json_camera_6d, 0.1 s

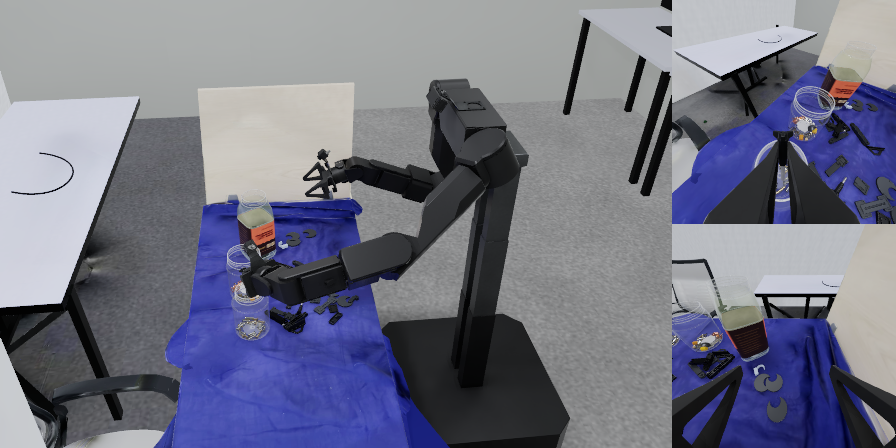R -95 -127 2090, -93 34 10, -12 -56 82, 99. L -239 137 1678, -57 -3 82, 76 -41 51, 9. Camera 1260, 0 -83 -56
{"right": {"position": [-0.095, -0.127, 2.090], "rotation": [-0.335, -0.753, -0.567, -0.117, -0.563, 0.818], "gripper": 0.099}, "left": {"position": [-0.239, 0.137, 1.678], "rotation": [-0.318, -0.914, -0.254, 0.761, -0.405, 0.507], "gripper": 0.009}}

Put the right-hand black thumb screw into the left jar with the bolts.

{"right": {"position": [-0.096, -0.130, 2.089], "rotation": [-0.335, -0.753, -0.567, -0.117, -0.563, 0.818], "gripper": 0.099}, "left": {"position": [-0.239, 0.141, 1.686], "rotation": [-0.331, -0.910, -0.247, 0.760, -0.413, 0.502], "gripper": 0.000}}
